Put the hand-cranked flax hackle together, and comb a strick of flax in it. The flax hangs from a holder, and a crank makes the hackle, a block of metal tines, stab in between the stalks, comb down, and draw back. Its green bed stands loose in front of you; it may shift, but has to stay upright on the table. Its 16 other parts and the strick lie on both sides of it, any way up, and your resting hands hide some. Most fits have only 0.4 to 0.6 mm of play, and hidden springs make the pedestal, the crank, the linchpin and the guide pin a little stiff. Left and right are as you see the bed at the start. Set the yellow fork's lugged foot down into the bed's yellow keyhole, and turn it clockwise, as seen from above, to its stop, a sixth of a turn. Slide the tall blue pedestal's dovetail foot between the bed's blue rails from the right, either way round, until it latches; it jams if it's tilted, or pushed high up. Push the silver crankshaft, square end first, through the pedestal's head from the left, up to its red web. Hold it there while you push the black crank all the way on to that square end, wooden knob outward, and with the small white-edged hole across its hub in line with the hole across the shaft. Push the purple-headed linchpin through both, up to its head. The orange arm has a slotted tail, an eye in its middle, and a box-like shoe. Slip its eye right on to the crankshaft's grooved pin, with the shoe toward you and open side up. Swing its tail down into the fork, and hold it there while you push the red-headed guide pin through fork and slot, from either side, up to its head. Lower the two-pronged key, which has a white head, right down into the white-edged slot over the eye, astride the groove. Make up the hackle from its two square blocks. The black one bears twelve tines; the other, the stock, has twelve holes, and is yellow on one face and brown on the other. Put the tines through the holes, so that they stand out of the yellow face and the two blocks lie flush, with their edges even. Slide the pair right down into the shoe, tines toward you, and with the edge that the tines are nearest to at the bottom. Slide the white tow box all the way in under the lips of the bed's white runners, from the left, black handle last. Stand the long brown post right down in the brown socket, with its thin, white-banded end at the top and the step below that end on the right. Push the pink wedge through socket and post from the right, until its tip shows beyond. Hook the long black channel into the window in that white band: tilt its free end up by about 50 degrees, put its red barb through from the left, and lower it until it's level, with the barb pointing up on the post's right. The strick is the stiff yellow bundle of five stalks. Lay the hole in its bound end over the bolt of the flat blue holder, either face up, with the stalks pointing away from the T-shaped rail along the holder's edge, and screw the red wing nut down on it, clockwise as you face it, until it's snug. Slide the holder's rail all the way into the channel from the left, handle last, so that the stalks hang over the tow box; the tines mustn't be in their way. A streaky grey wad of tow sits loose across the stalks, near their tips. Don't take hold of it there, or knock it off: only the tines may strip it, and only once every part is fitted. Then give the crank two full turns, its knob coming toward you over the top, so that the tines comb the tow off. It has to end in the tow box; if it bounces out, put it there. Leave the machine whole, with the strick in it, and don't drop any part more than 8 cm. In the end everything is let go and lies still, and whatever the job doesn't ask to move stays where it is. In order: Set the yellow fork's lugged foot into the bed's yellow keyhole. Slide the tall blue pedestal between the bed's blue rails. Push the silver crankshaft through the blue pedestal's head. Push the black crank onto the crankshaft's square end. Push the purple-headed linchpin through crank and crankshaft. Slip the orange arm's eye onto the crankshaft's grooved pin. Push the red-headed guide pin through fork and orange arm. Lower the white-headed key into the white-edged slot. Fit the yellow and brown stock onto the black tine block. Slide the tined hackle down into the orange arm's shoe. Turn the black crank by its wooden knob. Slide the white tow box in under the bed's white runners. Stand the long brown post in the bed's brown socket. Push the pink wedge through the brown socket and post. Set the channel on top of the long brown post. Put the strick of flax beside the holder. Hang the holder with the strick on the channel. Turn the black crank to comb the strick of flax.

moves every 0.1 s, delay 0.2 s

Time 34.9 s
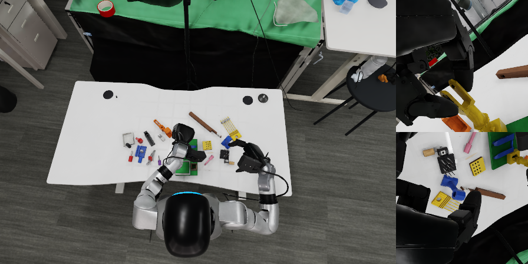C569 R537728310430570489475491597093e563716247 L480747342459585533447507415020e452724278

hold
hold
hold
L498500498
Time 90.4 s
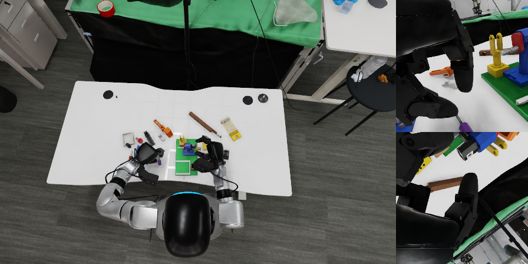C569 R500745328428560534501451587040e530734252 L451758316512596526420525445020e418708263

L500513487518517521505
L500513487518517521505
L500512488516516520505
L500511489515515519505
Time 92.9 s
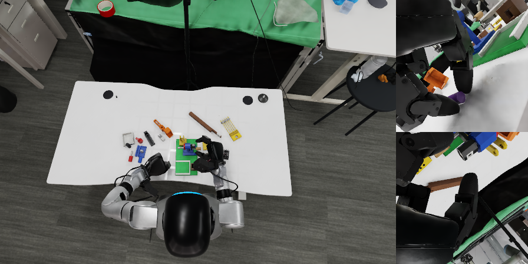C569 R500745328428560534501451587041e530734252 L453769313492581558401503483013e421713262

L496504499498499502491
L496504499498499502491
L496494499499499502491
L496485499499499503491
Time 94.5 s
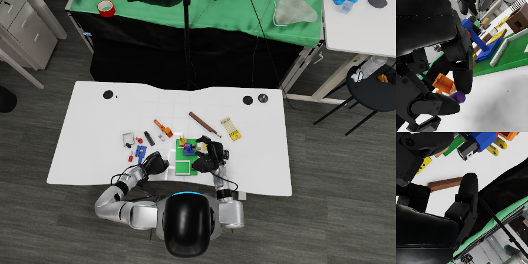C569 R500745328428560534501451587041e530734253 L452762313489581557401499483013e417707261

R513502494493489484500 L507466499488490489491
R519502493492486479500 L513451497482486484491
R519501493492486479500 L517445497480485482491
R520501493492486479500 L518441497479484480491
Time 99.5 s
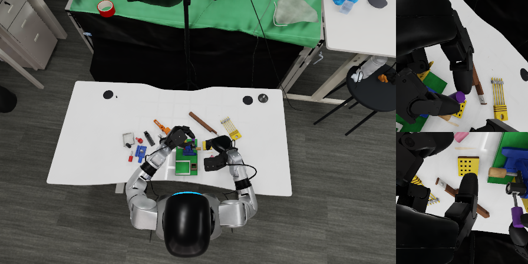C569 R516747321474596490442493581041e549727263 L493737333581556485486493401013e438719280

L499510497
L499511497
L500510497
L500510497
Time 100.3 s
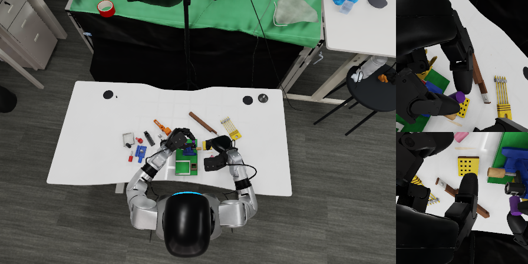C569 R516747321474596490442493581041e549727263 L493742332581556485486493401013e439720278

L500503498
L500504498
L500503498
L500503499
L500503499
L499503499
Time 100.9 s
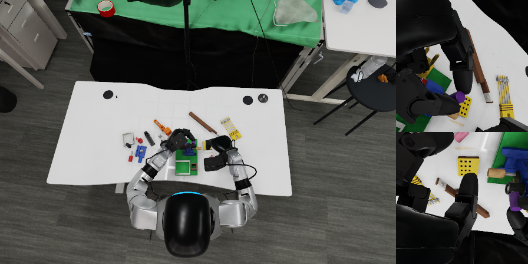C569 R516747321474596490442493581041e549727263 L493743332581556485486494401013e439721278

L499502499
L499502499
L499502499
L499502499
L499502499
L499502499
L500501500
L500500500
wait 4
L500500500500500500524
L500500500500500500524
L500500500500500500518
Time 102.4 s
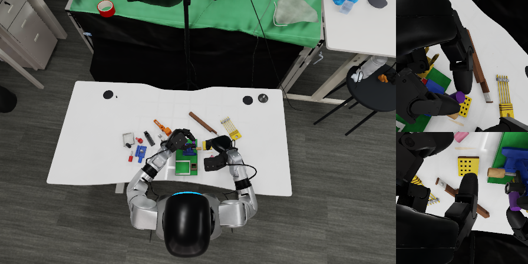C569 R516747321474596490442493581041e549727263 L493743332581556485486493401013e439721278

L501495502502500499513
L501495502502500499509
L501495502502500499507
L501495502502500499506
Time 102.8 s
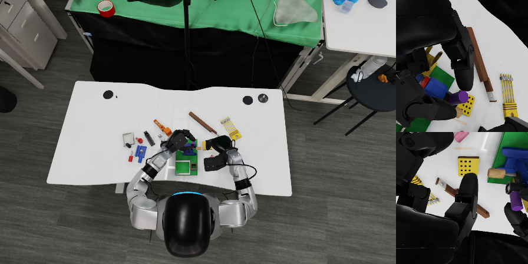C569 R516747321474596490442493581041e549727263 L492744331581557484487491401025e439721278

L501497502502500499506
L501498501501500499505
L497493501500500500505
L493489502500500500505
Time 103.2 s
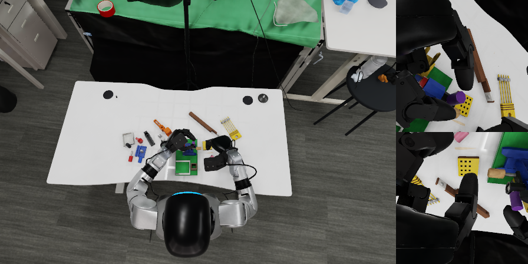C569 R516747321474596490442493581041e549727263 L493743331581556485486493401026e439720278

L493486501499500500505
L494486500499501499505
L496491500499500499505
L498496500499500499505
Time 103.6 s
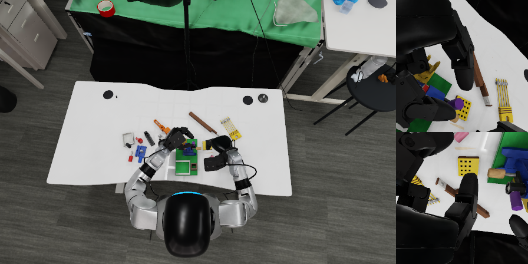C569 R516747321474596490442493581041e549727263 L490739332581557486487494401026e437719278

L500500499499500499505
L500501499499500500505
L501501499499500500505
L486501504497491499507
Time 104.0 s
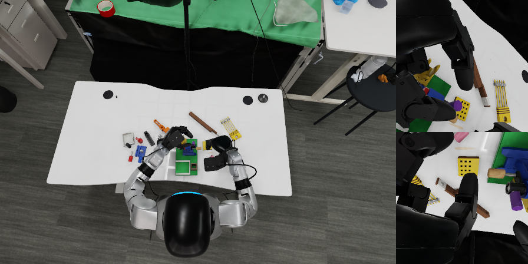C569 R516747321474596490442493581041e549727263 L490737333581557486487494401027e436719278

L471500508496483498507
L459499512496476498509
L455499515496472498509
L453503515495471498510
L452507515495471498508
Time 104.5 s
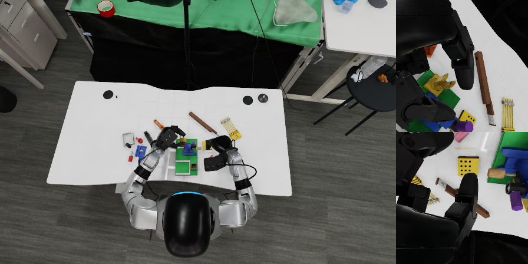C569 R516747321474596490442493581041e549727263 L478738336583555504512490401030e434720274

L453516515495471498507
L452523515495471498506
L452529515494471498506
L454530515495472498505
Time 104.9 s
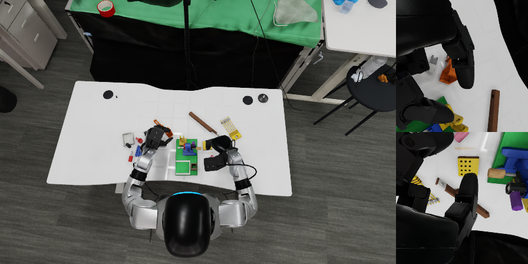C569 R516747321474596490442493581041e549727263 L462742341579554530545484412033e435722271

L475530516496480499505
L495529518497488501505
L509523516499495502505
L513521511499498502505
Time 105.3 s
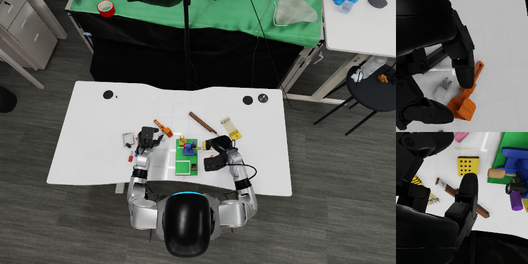C569 R516747321474596490442493581041e549727263 L452751347571553547565478428033e439724273

L509514505499500503505
L505508501499501503505
L502504499500502503505
L503502499500502502505
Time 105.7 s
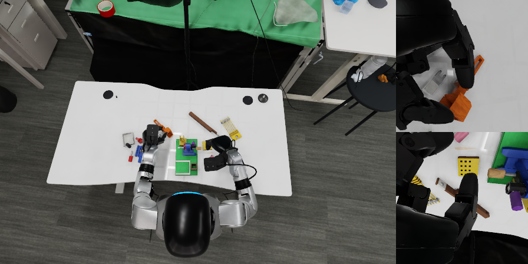C569 R516747321474596490442493581041e549727263 L455756350569554549568477430033e444724277

L503502499500502502505
L503502499500502502505
L502501499500501501505
L501501500500501501505
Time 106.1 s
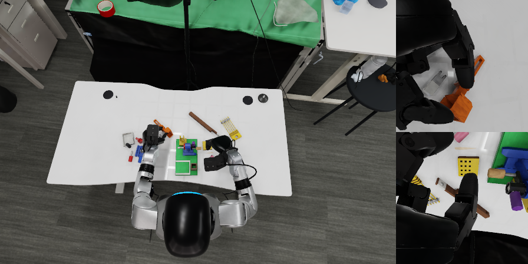C569 R516747321474596490442493581041e549727263 L455756350569554548567478429033e444724277

L500500500500500500505
L500500500500500500505
L500500500500500500505
L500500500500500500505
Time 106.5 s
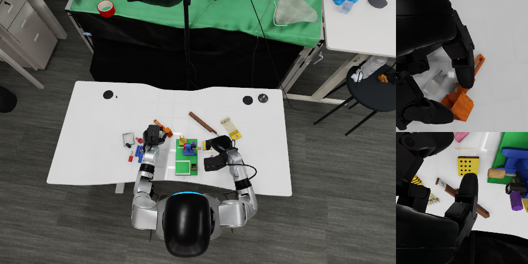C569 R516747321474596490442493581041e549727263 L456756350569555548567479429033e444723277

L505504504500500500505
L511508508500500500505
L511510508500500500505
L509511506499500501505
L504507503499500501465
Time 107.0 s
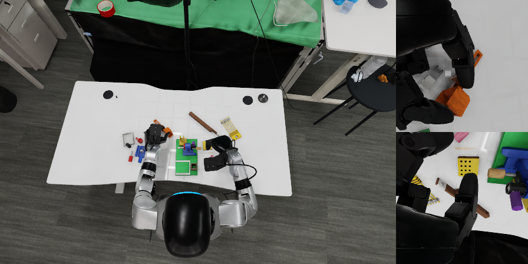C569 R516747321474596490442493581041e549727263 L459758353569554548566478428034e446723279

L502504501500500501465
L500501500500500501477
L501501500500500500477
L501501500499500500477
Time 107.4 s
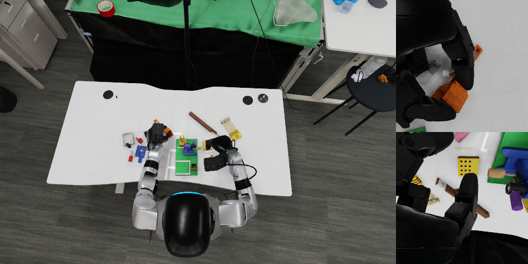C569 R516747321474596490442493581041e549727263 L460759353569554548567479429027e448722281

L501492497
L501483493
L501476492
L501473493
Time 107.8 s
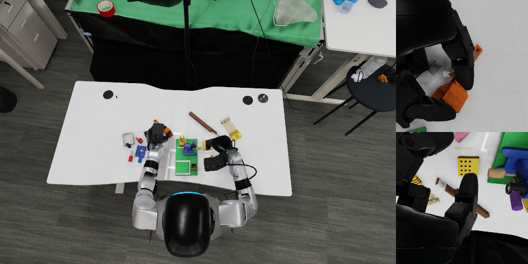C569 R516747321474596490442493581041e549727263 L459758352568556548567479429027e447722280

L501482496
L500491498
L499498499
hold
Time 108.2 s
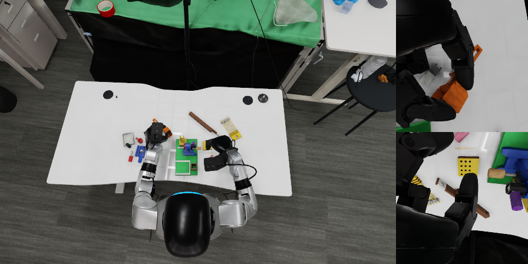C569 R516747321474596490442493581041e549727263 L460751351568556547567479428027e445724277

hold
hold
hold
hold
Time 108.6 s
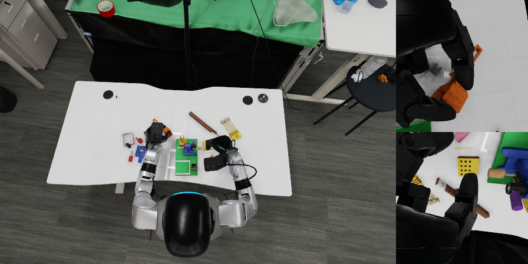C569 R516747321474596490442493581041e549727263 L460751351568555547567479429027e445724277

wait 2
L498500487499505510490
L496500474497511519490
L496499465495516526490
L498498464495517527490
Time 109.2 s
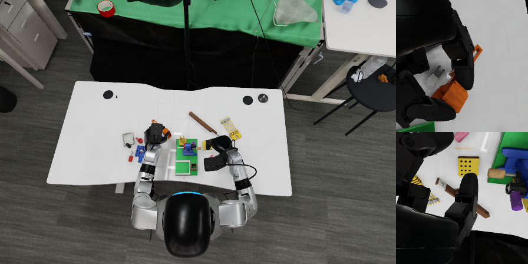C569 R516747321474596490442493581041e549727263 L458751346565562543565483426027e442724275

L498500463495517527490
L497500463495517527490
L496501463495517527490
L495501463494516527490
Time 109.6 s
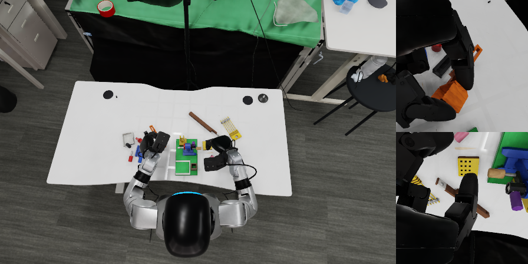C569 R516747321474596490442493581041e549727263 L456751333549583526551497414027e434722270

L494504466494515527490
L493505469495515527490
L492508477496515527490
L491511482496515527490
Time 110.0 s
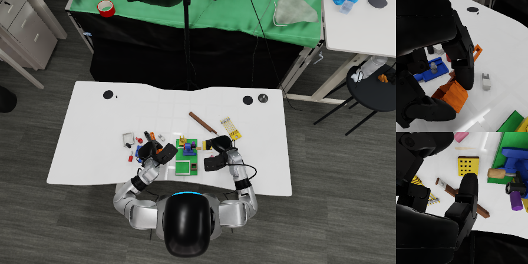C569 R516747321474596490442493581041e549727263 L455752321523597511532503405027e428718269

L490515487496515528490
L489517489496515528490
L488518491495515529490
L485519491495514529490
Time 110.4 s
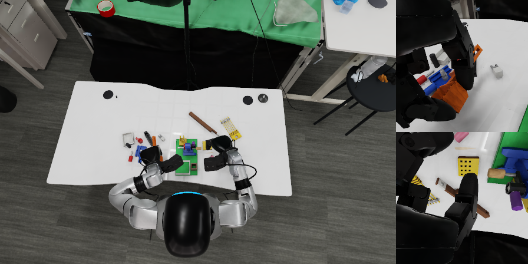C569 R516747321474596490442493581041e549727263 L454756315494600503509504401027e426714274

L485520492496515528490
L489513494498509519490
L491513493497508520490e518489526
L491513492496508521490e523491528
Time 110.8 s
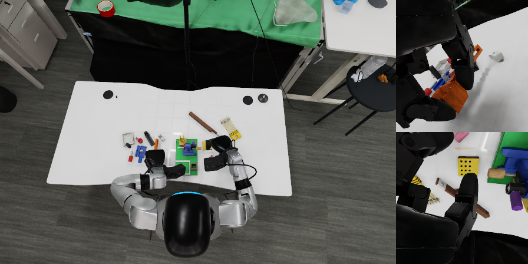C569 R516747321474596490442493581041e549727263 L451761313466594503489499401027e430711281

L488517487493508524490
L487513489495505517490
L490507495498501509490
L493502500500499503490
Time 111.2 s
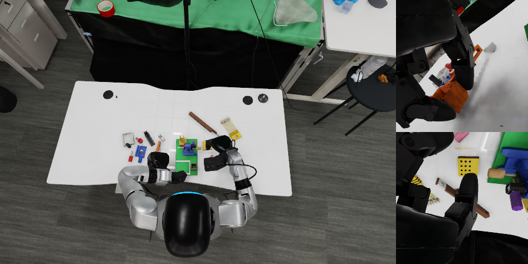C569 R516747321474596490442493581041e549727263 L450765310447584504478491403027e435709288

L497500503
L497500503
L497500503
L498500502
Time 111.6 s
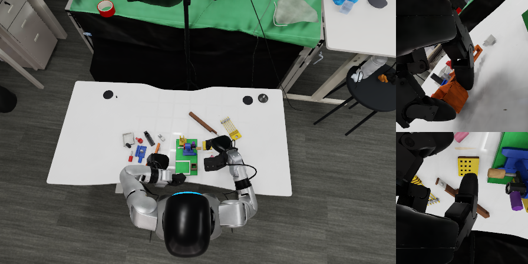C569 R516747321474596490442493581041e549727263 L449766309445583504478490403027e436709288

L498500501
hold
hold
hold
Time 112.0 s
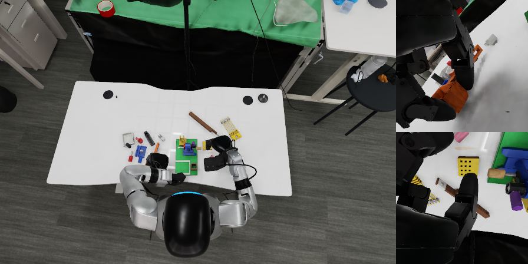C569 R516747321474596490442493581041e549727263 L448766310444583504479491403027e437709288

L500503501
L500506501501500501490
L500506501
L500507501
L500507501
L500507500
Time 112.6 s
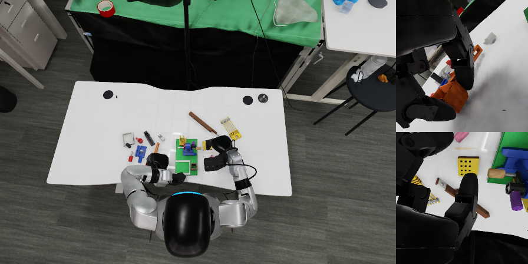C569 R516747321474596490442493581041e549727263 L448767310444582504480491402027e437709288

L500504500
L500500500
L500500500
hold
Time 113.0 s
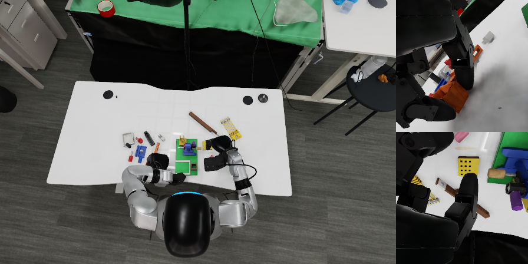C569 R516747321474596490442493581041e549727263 L448768311443582505479492403027e438710288

hold
hold
L500501499500500500514
L500501499500500500514
L500500500500500500511
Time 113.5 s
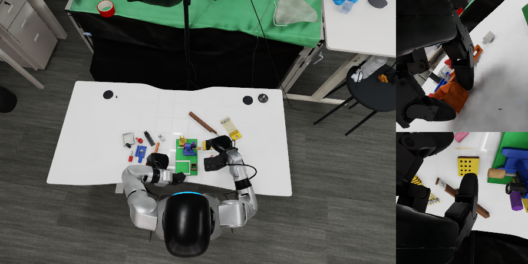C569 R516747321474596490442493581041e549727263 L448768311443582505479492402027e438710289

L500500500500500500507
L500500500500500500506
L500500500500500500505
L500500500500500500505
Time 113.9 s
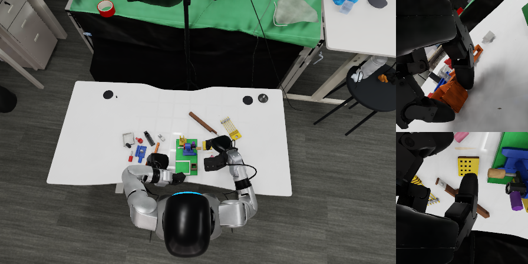C569 R516747321474596490442493581041e549727263 L448769311444582505480492402030e438709289

L501493500500500500505
L502487500500500500505
L504483500500500500505
L504483501500500500505
L502490500499500500505
L500496498499499500505
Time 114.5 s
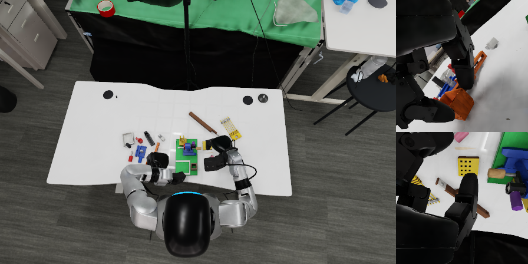C569 R516747321474596490442493581041e549727263 L449764312443582507479493403030e437708289

L500499498499500500505
L500500499500500500505
L500499500500500500505
L500499500500500500505
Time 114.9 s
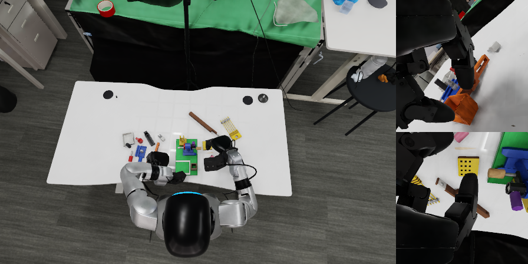C569 R516747321474596490442493581041e549727263 L449763311443582506479492403030e437706290

L500500499499499500505
L500500500500500500505
L501499501500500500505
L501500501500500500505
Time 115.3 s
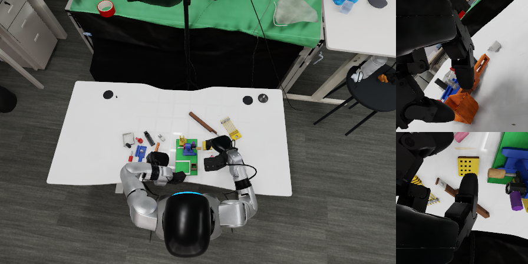C569 R516747321474596490442493581041e549727263 L449763311443582505479492402030e436705291

L496489501498499492508
L492478502497499483508
L490482501494500475507
L494496497492501471507
L493504497491502469506
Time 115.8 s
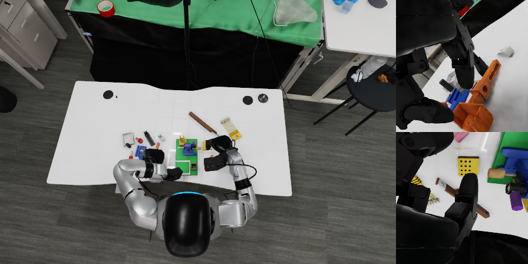C569 R516747321474596490442493581041e549727263 L444756313455589502482494402032e431696290

L491505498491502469506
L491503501492502469505
L491502502493502470505
L490503504493501470505
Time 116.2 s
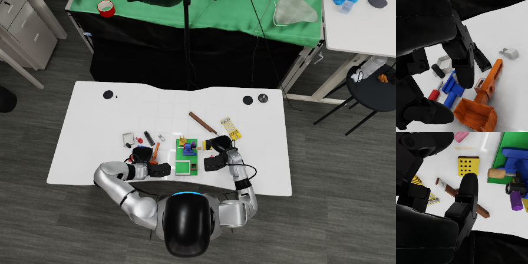C569 R516747321474596490442493581041e549727263 L439757313491599492482490402033e421685284

L488504504493501470505
L488509506495500475505
L490513508498500480505
L494508508500499489505
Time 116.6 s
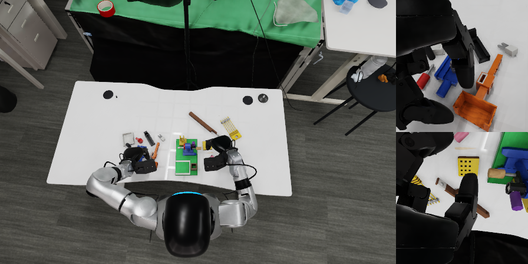C569 R516747321474596490442493581041e549727263 L435760312525595482479487403033e418687278

L494499508502499496505
L496498503501499499505
L497499502501499500505
L497499502501499500505
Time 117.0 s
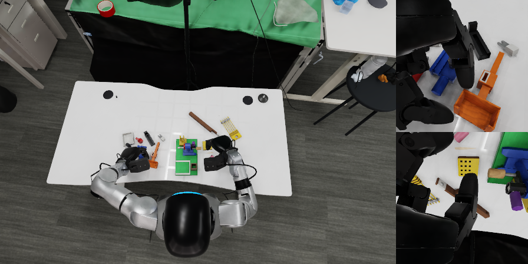C569 R516747321474596490442493581041e549727263 L435762314534592481477489403033e418692278

L497499502501499500505
L497499502501499500505
L498500501500499500505
L499500500500499500505
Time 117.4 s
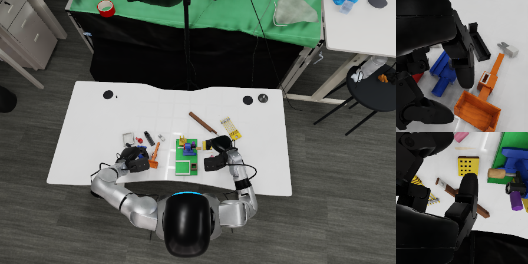C569 R516747321474596490442493581041e549727263 L434762314534592482477490403034e418692278

L499500500500499500505
L499500499500500500505
L499500499500500500505
L500500500500500500505
L500500500500500500505
L500500500500500500505
L503507500500500500505
L506514500500500500505
L506516500500500500505
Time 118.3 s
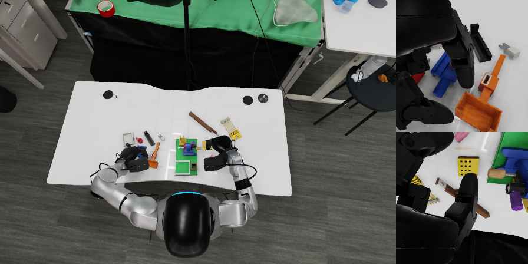C569 R516747321474596490442493581041e549727263 L434763314534592482478490403034e419693278

L504514500500500501505
L502507501501499501465
L501503501501500500465
L499501501500500500477
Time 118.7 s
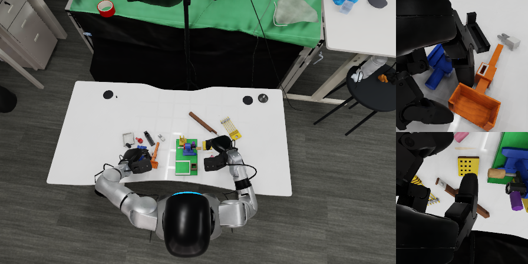C569 R516747321474596490442493581041e549727263 L436768313534592482478490403027e420697279

L500501500500500500477
L501501500499500500477
L501491499
L501482499
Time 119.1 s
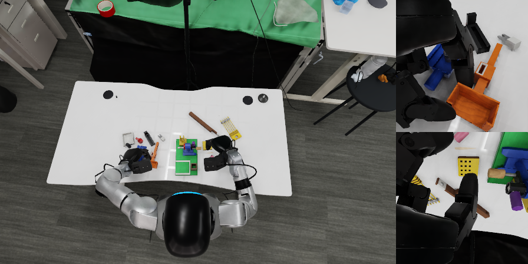C569 R516747321474596490442493581041e549727263 L436768314534592483478490403027e420696279

L502477499
L502479497
L502488496
L503496496
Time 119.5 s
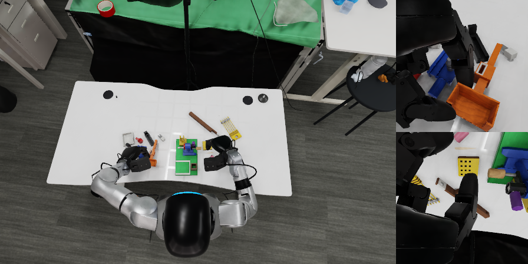C569 R516747321474596490442493581041e549727263 L435760315535592484480490403027e418691278

L502500498
hold
hold
hold
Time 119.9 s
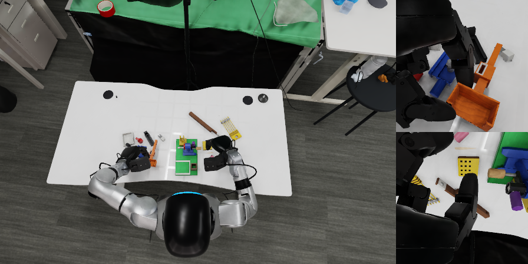C569 R516747321474596490442493581041e550727263 L436759314535592482479489403027e418689278

R499500495499493505500 L513500503512498499490
R499499490499486509500 L525500505523495497490
R499497487499482512500 L534500507531494496490
R499496488499482513500 L537499509533494496490
R498495489499483512500 L536498510534494496490
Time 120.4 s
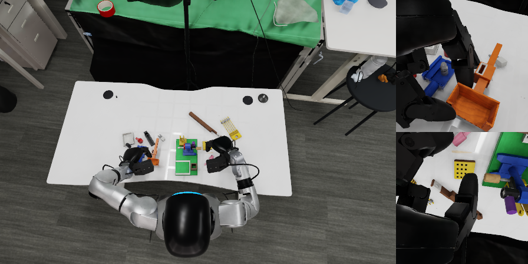C569 R516747318470594485433490573041e552725263 L442760315537593504484511402027e419693278

R499496490499485512500 L535497510534494497490
R499497493499491508500 L534498510534493497490
R499499496499496504500 L532500510534493497490e519550481
L528501508525495498490e516542478
